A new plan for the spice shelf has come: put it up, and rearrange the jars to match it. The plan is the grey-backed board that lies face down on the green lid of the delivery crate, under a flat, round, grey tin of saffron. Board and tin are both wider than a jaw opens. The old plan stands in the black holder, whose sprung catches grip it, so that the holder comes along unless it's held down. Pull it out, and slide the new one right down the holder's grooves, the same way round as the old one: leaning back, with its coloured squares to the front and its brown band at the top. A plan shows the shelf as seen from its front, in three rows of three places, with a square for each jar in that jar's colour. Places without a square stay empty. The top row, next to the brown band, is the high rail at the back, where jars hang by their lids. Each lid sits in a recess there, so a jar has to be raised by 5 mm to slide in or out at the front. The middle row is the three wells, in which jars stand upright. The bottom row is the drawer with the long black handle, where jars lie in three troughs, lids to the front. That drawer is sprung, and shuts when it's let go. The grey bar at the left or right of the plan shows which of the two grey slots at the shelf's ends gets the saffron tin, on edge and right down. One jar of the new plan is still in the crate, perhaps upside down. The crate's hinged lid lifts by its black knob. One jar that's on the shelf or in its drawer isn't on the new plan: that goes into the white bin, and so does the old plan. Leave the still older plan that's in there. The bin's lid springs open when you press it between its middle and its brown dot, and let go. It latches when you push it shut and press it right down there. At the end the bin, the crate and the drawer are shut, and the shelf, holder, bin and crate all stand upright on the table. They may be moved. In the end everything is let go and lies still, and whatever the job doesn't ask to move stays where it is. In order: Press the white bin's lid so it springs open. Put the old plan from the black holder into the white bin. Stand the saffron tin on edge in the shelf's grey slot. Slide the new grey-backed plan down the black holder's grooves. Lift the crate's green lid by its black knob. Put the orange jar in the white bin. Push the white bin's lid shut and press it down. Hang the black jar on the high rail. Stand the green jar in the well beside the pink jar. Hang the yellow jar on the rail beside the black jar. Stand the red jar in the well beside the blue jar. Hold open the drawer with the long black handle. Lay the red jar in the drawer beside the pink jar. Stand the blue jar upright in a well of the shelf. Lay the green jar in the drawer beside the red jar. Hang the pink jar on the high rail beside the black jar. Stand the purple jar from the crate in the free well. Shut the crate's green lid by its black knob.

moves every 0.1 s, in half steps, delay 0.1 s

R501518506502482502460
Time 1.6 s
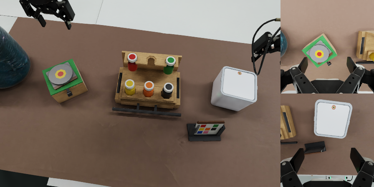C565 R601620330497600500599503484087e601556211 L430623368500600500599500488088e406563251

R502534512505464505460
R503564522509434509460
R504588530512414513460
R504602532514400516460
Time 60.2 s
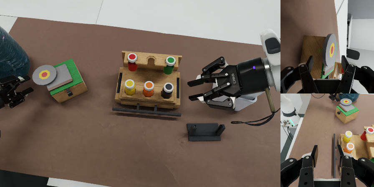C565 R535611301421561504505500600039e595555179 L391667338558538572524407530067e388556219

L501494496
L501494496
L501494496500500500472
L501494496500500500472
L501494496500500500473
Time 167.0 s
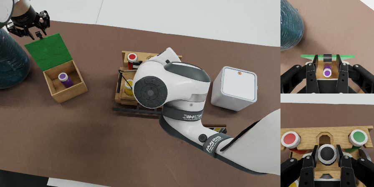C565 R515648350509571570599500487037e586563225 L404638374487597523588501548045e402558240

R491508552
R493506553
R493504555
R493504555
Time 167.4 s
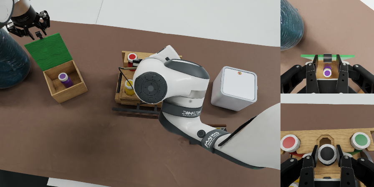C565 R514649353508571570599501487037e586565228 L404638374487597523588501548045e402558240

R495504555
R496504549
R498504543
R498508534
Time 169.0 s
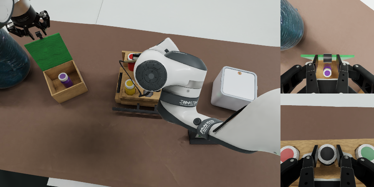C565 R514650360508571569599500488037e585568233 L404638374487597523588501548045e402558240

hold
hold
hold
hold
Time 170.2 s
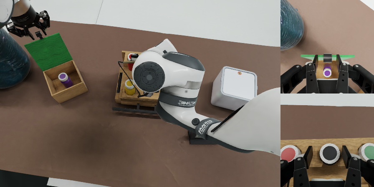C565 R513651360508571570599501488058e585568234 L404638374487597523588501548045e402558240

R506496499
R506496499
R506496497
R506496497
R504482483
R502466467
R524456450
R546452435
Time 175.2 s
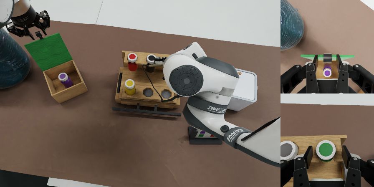C565 R534651356509572569599500488058e591562224 L404638374487597523588501548045e402558240

R497502508
R497502506
R496502503
hold
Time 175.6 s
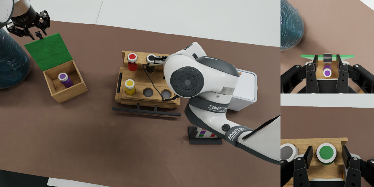C565 R534651357508571570599501488058e591562225 L404638374487597523588501548045e402558240

hold
hold
hold
hold
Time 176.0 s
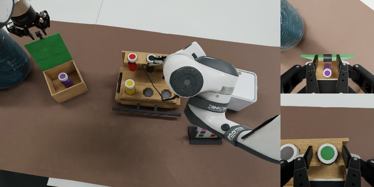C565 R533651357507571570599501489058e591562225 L404638374487597523588501548045e402558240

hold
hold
R504498499500500500460
R502498500500500500460
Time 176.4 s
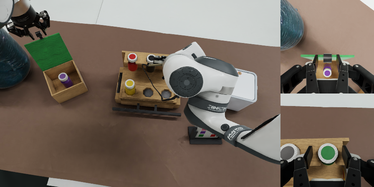C565 R533651357507571570599501489058e591562225 L404638374487597523588501548045e402558240

R502498500500500500460
R502498498500500500460
R500498498500500500462
R500498498500500500462
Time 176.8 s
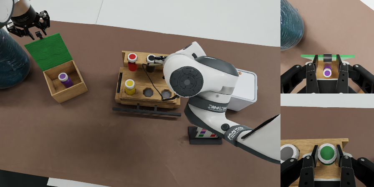C565 R534651358508571570599501488038e591562225 L404638374487597523588501548045e402558240

R500498498500500500462
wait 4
R500498500494500501490
R500496500488500502490
R502496500482500502490
R500496502478500501490
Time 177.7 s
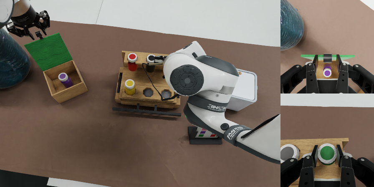C565 R534651358507572569599501488038e591562225 L404638374487597523588501548045e402558240

R502496502476500501490
R500500502474500501490
R498504502480498501490
R497502504486498500490
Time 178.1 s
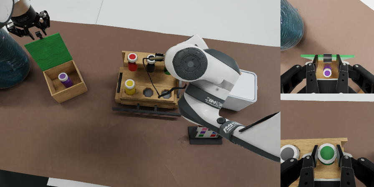C565 R534650357507578562599501488038e591562225 L404638374487597523588501548045e402558240

R497502496492498501490
R496502488492498501490
R495500474492498501490
R495500462492498501490
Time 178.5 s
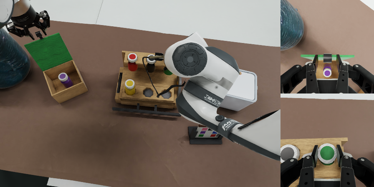C565 R534650357507579560599500488038e591563225 L404638374487597523588501548045e402558240

R497498446500498500490
R495496428508498501490
R487492403522500499490
R479490384534500498490
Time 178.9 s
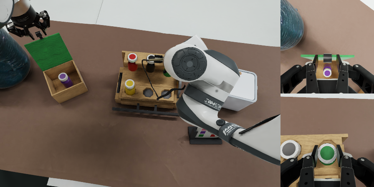C565 R533650354507578562599500488038e591561223 L404638374487597523588501548045e402558240

R456488363536498497490
R444488348534498498490
R431482372536500495490
R425480401537504493490
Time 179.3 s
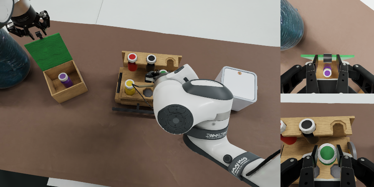C565 R523649338506565576599503490038e589558212 L404638374487597523588501548045e402558240

R435494450531504494490
R448512487524502495490
R475520507512502496490
R492524517
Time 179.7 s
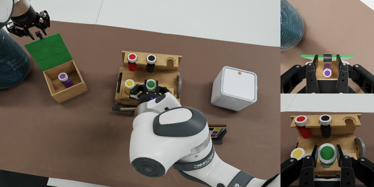C565 R512647328508552585599502490038e587557207 L404638374487597523588501548045e402558240

R496516517
R496506515
R497502510
R497502510
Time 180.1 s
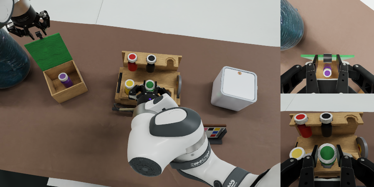C565 R512649329508551585599502489038e586558210 L404638374487597523588501548045e402558240

R497504508
R497506504
R496504503
hold
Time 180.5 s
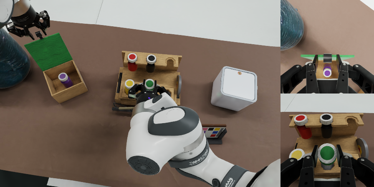C565 R512649330509551586599501489038e586558211 L404638374487597523588501548045e402558240

hold
hold
hold
hold
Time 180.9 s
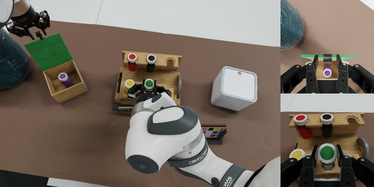C565 R511649330509551586599501488038e586558212 L404638374487597523588501548045e402558240

hold
R502506498
R502512498
R502518498
R504524497
R503520496
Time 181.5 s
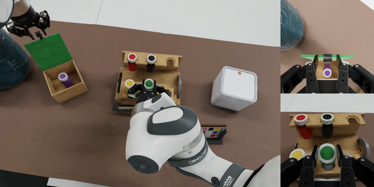C565 R511650330509550586599501489038e586558212 L404638374487597523588501548045e402558240

R503514496
R503508496
R503504496
R503504496
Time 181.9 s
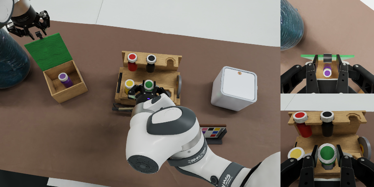C565 R511652330509551586599501489038e585559213 L404638374487597523588501548045e402558240

R503504496
R503504496
R503504496
R501504496
R501502496
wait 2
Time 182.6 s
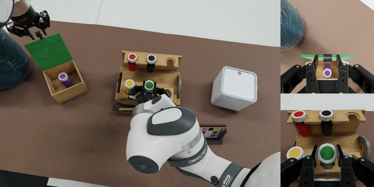C565 R512652330509551586599501489038e585559213 L404638374487597523588501548045e402558240

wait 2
R500502498
R500508500
R502514498
R502518498
R500518498
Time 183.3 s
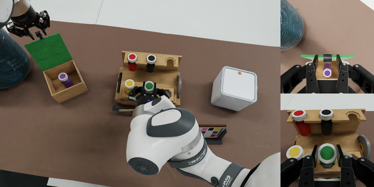C565 R512653329509550586599501489038e585559213 L404638374487597523588501548045e402558240

R498518498
R497516496
R497516494
R497516492
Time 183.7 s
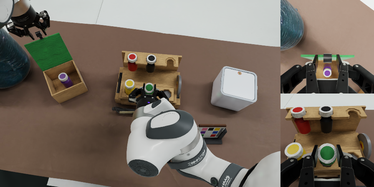C565 R512655329509550586599501489038e585559214 L404638374487597523588501548045e402558240

R497516492
R499516494
R499520496
R500522500494500501490
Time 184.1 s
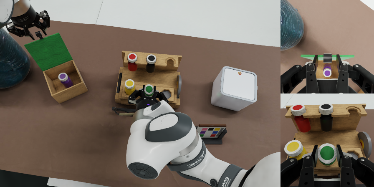C565 R512656328509550586599501489038e585559214 L404638374487597523588501548045e402558240

R498526502488500502490
R499526506482500500490
R499528510476500501490
R500528516470500502490
R500528518466500502490
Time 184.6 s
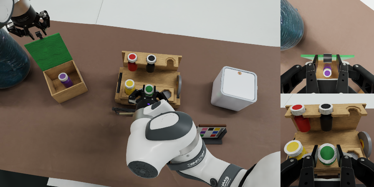C565 R512656328509552585599501488038e585559214 L404638374487597523588501548045e402558240

R499528520466500502490
R499528520466498504490
R497528521468498504490
R497526521472498504490
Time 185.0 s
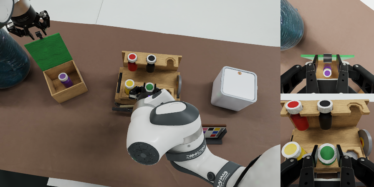C565 R512657330510561579599500488038e586559215 L404638374487597523588501548045e402558240

R497528521476498503490
R497528523478498503490
R497526521480498505490
R498526516484498504490
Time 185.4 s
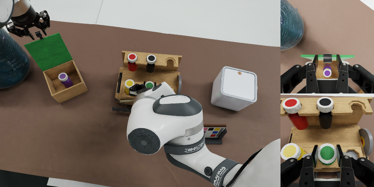C565 R512657332509566575599500488038e586560217 L404638374487597523588501548045e402558240

R498524512486498504490
R497522508488498504490
R499520508488498504490
R499520508488498504490
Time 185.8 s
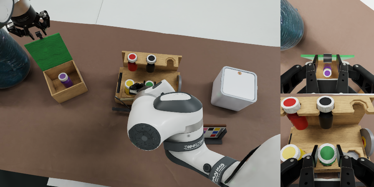C565 R512658333509567574599500488038e586560218 L404638374487597523588501548045e402558240

R499518506488498502490
R501516504492500501490
R499504504
R498496502
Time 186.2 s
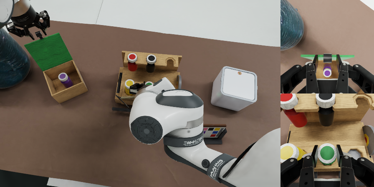C565 R512661333508571570599501488038e586561220 L404638374487597523588501548045e402558240

hold
hold
hold
hold
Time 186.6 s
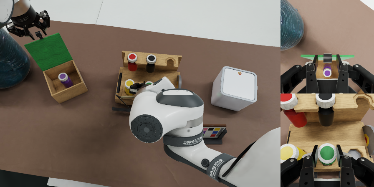C565 R512661334508571570599501488038e586561220 L404638374487597523588501548045e402558240

hold
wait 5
R500498500500500500521
R500498500500500500521
R500498500500500500521
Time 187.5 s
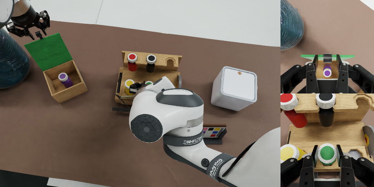C565 R512660334508571570599501488040e586561220 L404638374487597523588501548045e402558240

R500498500500500500516
hold
hold
hold
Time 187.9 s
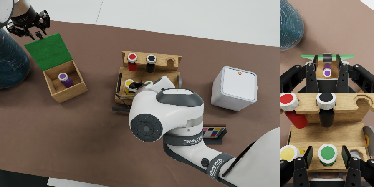C565 R512660334508571570599501488058e586561220 L404638374487597523588501548045e402558240

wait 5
R500488484
R498472468
R474458459
R457444451
R433450462
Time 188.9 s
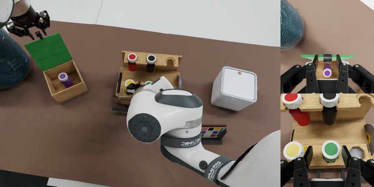C565 R509658331507572569599502488058e585561219 L404638374487597523588501548045e402558240

R412460477506500497500
R412474491
R416490503
R441504512
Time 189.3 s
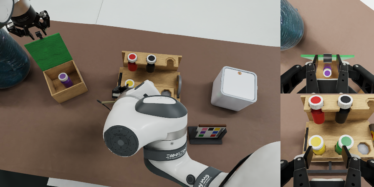C565 R497652326507570571599500490058e583561218 L404638374487597523588501548045e402558240

R466508517
R484506516
R492502513
R495496509
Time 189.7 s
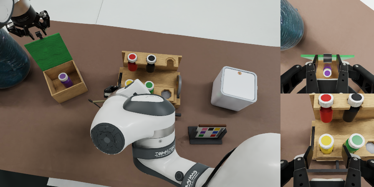C565 R492653326507571570599500490058e581563221 L404638374487597523588501548045e402558240

R497496506
R497496506
R497498504
R496500503
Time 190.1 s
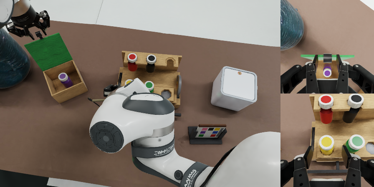C565 R492652327507571570599501489058e580563222 L404638374487597523588501548045e402558240

R496502503
hold
hold
R501498504
